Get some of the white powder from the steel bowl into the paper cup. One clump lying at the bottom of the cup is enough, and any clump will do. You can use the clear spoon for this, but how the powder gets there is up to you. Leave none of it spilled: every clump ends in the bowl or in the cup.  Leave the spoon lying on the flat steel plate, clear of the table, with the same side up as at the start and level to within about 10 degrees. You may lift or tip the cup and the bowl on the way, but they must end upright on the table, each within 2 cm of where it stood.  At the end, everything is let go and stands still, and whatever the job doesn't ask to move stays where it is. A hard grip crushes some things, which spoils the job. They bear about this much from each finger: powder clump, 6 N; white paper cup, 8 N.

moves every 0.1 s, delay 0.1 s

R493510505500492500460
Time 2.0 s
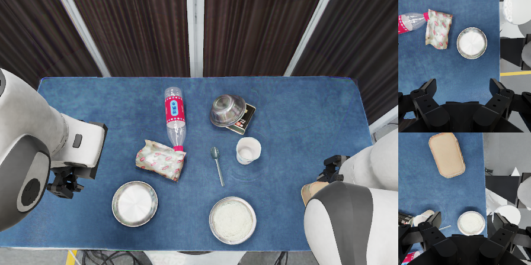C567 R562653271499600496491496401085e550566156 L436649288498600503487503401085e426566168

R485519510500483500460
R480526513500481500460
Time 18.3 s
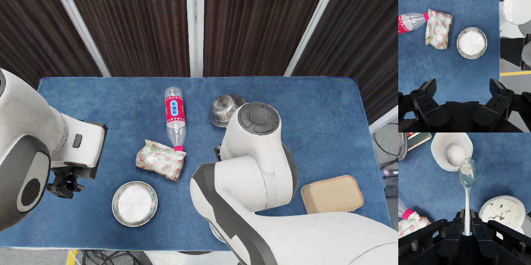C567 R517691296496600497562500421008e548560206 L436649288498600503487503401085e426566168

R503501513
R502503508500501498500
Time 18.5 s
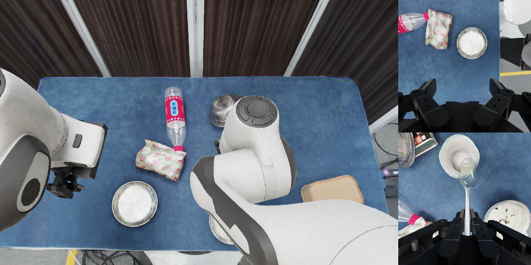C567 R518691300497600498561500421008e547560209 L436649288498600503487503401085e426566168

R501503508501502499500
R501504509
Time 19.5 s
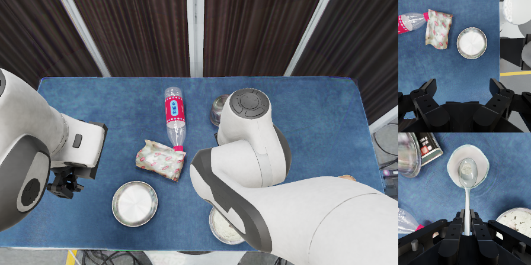C567 R518694306500600499558500419008e546562216 L436649288498600503487503401085e426566168

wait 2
R502502500497500505500
R503504500493501511500
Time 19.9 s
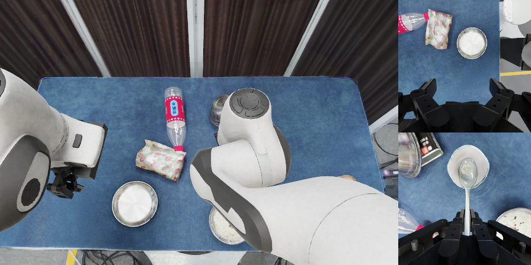C567 R518694306499600499558500419008e547562216 L436649288498600503487503401085e426566168

R504503502489500515500
R503499504489499516500
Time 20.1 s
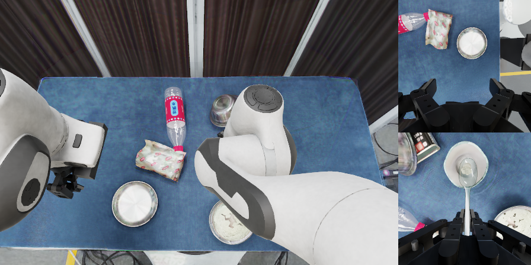C567 R519695305490599493557500418008e547563218 L436649288498600503487503401085e426566168

R500495504489500516500
R502495503489500516500
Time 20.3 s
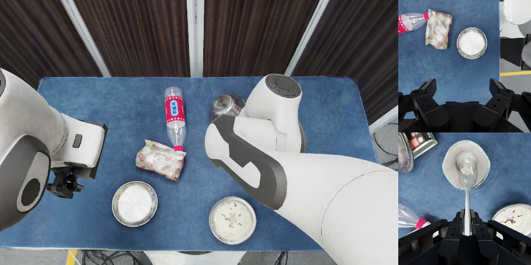C567 R520695306479597485557500418008e549564221 L436649288498600503487503401085e426566168

R504496505489499516500
R505497506489500517500
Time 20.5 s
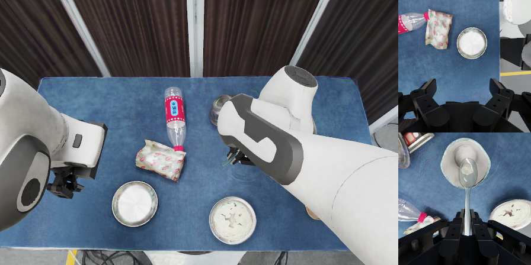C567 R521694307469592477558499418008e550566225 L436649288498600503487503401085e426566168

R505498507489500517500
R506499506490499516500
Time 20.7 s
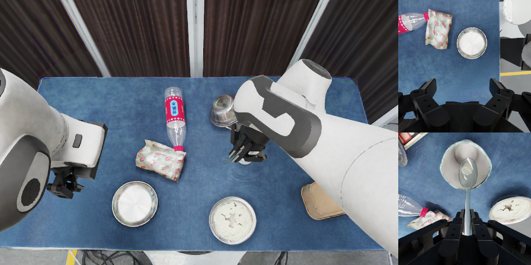C567 R522694308458586470557499418008e552568230 L436649288498600503487503401085e426566168

R506500508490499516500
R506500508489500516500
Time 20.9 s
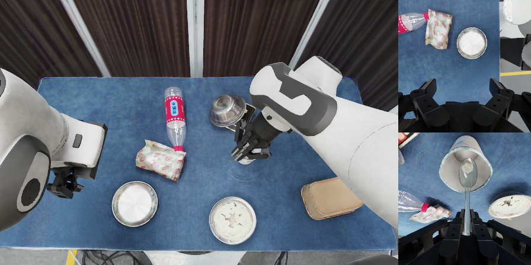C567 R524694309447576462558500418008e556573238 L436649288498600503487503401085e426566168

R508500509489500516500
R509500509489500516500
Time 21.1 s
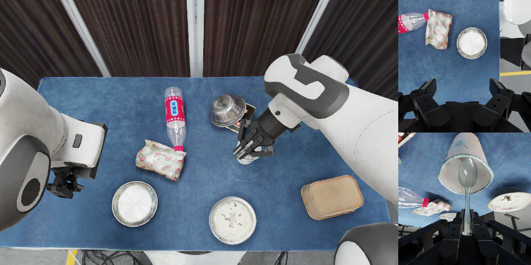C567 R525694310440568458558499418008e559577242 L436649288498600503487503401085e426566168

R507498508490500516500
R506498508491500515500
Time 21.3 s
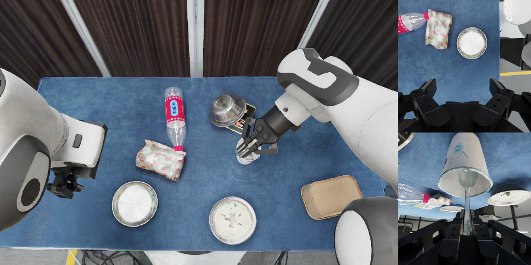C567 R527694311433557453557499418008e562582248 L436649288498600503487503401085e426566168

R505498507492500512500
R505497506493500511500
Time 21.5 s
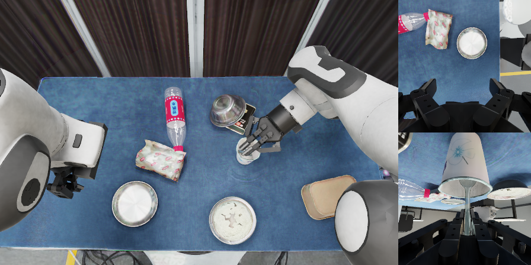C567 R529694312428547449557499418008e566588253 L436649288498600503487503401085e426566168

R503497505495500508500
R503496504497500506500
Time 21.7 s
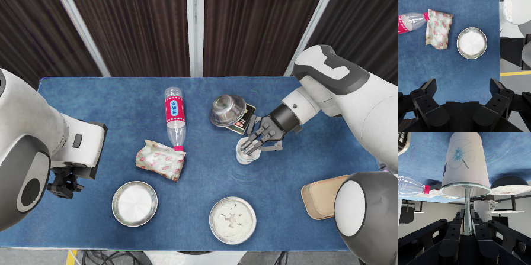C567 R530694313424538447557499418008e569593256 L436649288498600503487503401085e426566168

R500496503499500504500
R499496502
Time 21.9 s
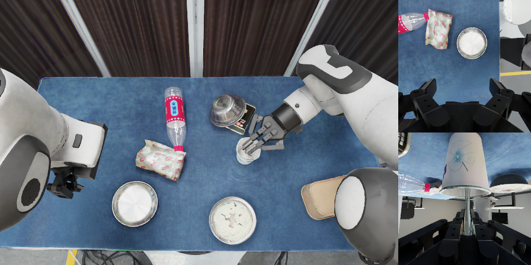C567 R530693314424536446558500418008e569595257 L436649288498600503487503401085e426566168

R498492501
R497485500
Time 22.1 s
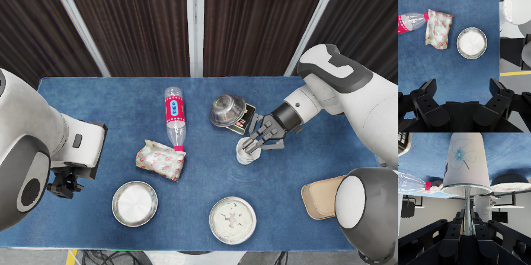C567 R530693314424535446558500418008e570595257 L436649288498600503487503401085e426566168

R495474498501500499500
R494468496502500498500
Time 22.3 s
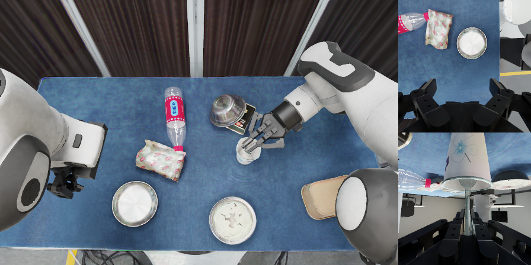C567 R530690314424536446558500418008e569593256 L436649288498600503487503401085e426566168

R490468493505500494500
R488472491507500490500
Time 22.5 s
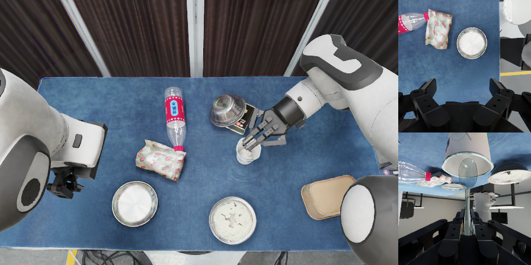C567 R529683313425539447558500418008e567588252 L436649288498600503487503401085e426566168

R492486493505500493500
R497496496
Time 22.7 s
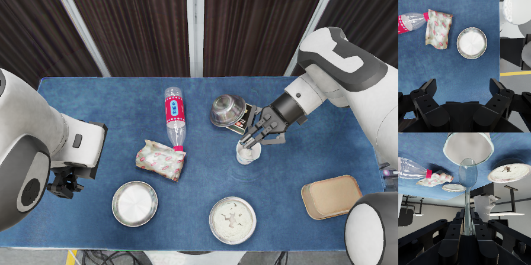C567 R525676311429548449558500419008e564581247 L436649288498600503487503401085e426566168

R503506501
R501503502
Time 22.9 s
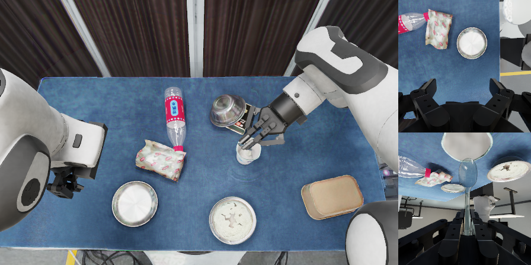C567 R526678311428548449558499418008e564580246 L436649288498600503487503401085e426566168

R498496502
R498496501
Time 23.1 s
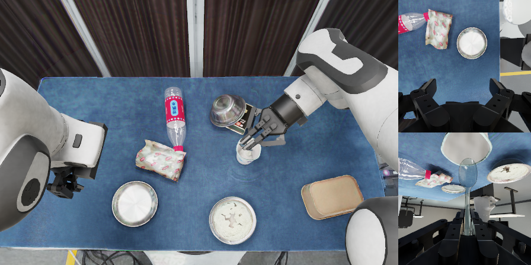C567 R526678311428547449558500419008e564581246 L436649288498600503487503401085e426566168

R500500499
hold
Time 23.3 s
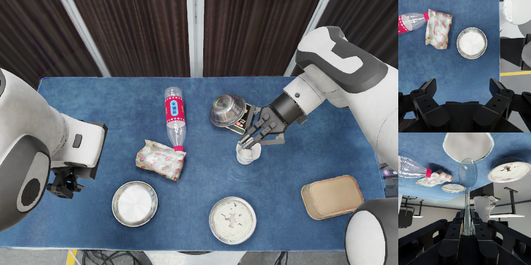C567 R526678311428547449558500418008e564580246 L436649288498600503487503401085e426566168

hold
hold
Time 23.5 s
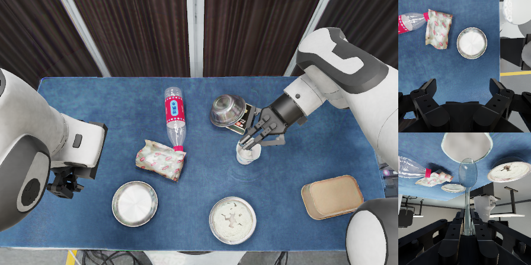C567 R526678311428547449558500418008e564580246 L436649288498600503487503401085e426566168

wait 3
R489494496503500496500 L486497500
R478488491505500493500 L472495500
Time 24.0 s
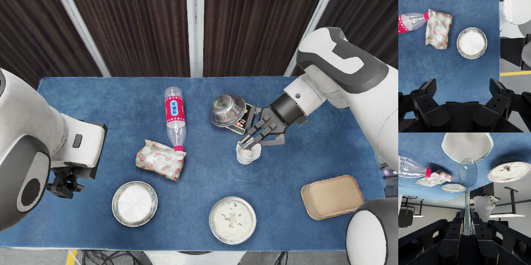C567 R526677311428548450558500418008e563579244 L435649288498600503487503401085e426566167

R469487485506500490500 L463493499
R470493483506500491500 L467494499
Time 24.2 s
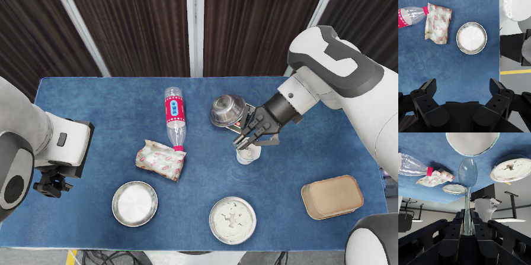C567 R518673308432556452558500419008e559574239 L427647288498600503488503401085e426567167

R474503485505501492500 L469494499
R473504486505501492500 L467494500
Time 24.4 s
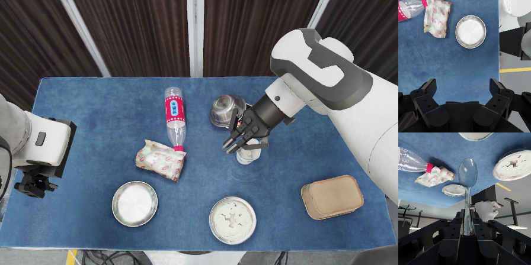C567 R514674306435560454558500419008e557571235 L422647288498600503488503401085e426567166

R471503487506501492500 L466494500
R470503486506500492500 L468494500
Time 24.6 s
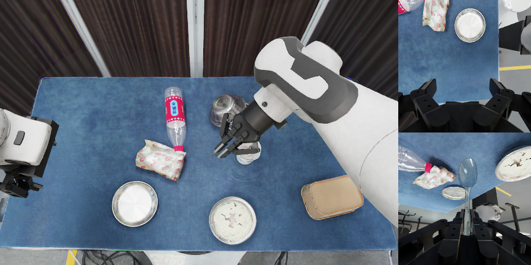C567 R508674304438565456558500419008e554568231 L415645288498600503488503401085e426567166

R472507485505500493500 L482497500
R473508487505501493500 L494499500
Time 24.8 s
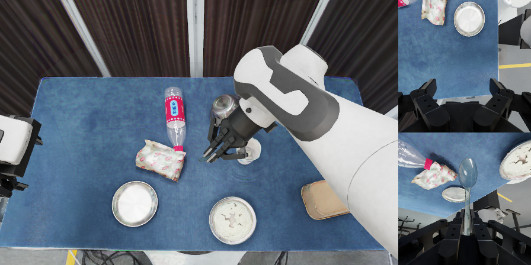C567 R501675301442570459558500419008e551566226 L409644287498600503488503401085e426567167

R474509487505501492500 L502501501
R473508487506501492500
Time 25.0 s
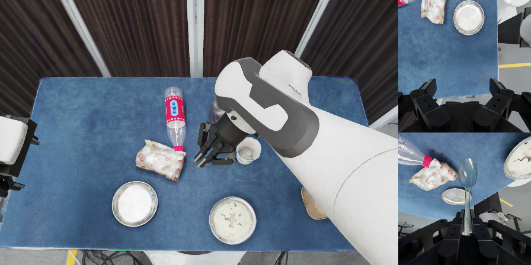C567 R496677298446575462558500418008e549565223 L409644287498600503487503401085e426567167

R473510487506500492500
R474511487506500492500
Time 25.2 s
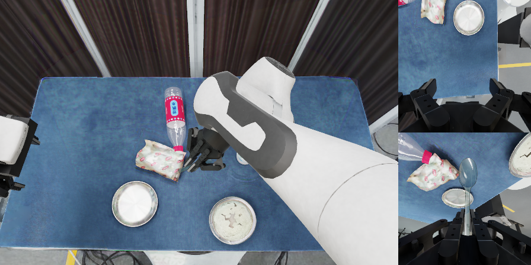C567 R489679296450579465558501418008e547564220 L409644287498600503487503401085e426567167

R475512487505500491500
R475512488505501491500
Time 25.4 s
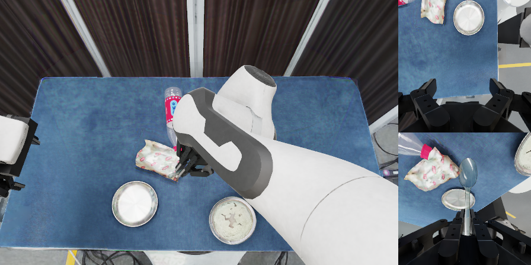C567 R482682292456584469558500419008e544563218 L409644288498600503487503401085e426567167

R475513489506501492500
R475513489506500492500
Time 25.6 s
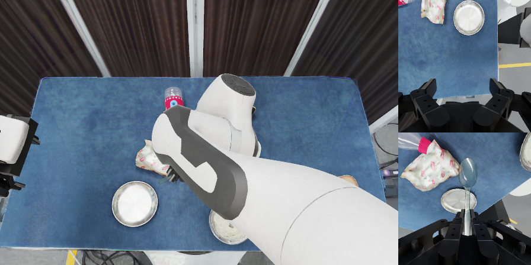C567 R478684290460587472558500418008e543563217 L409644288498600503487503401085e426567167

R476514488506500492500
R475515490505500492500
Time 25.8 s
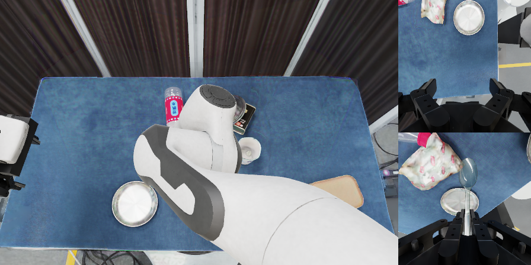C567 R472686288465590475558500418008e541563217 L409644288498600503487503401085e426567167

R476518491505500492500
R476518491506500491500
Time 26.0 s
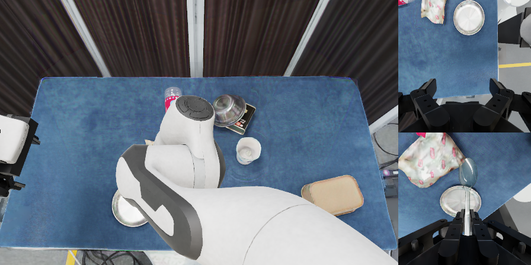C567 R467690285470593479558500419008e539564217 L409644288498600503487503401085e426567167

R475517491506501491500
R476517491506501492500
